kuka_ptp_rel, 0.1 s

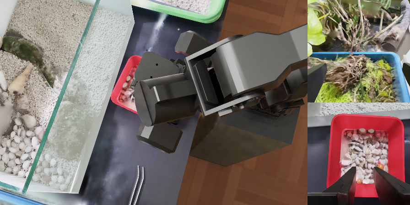R joints 34 54 33 -48 17 37, 189 -161 80, 44 -5 -90, -10 -100 1, 19. L joints 0 69 74 -43 0 0, 352 228 299, 79 -1 -61, 0 -100 1, 86. Camera 148 -2 762, 6 -20 -98, -95 -30 0

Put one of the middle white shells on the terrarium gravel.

R: PTP_REL {A1 -0.74, A2 0.95, A3 -0.33, A4 1.34, A5 -0.31, A6 -0.61}
R: GRIP(20.3)
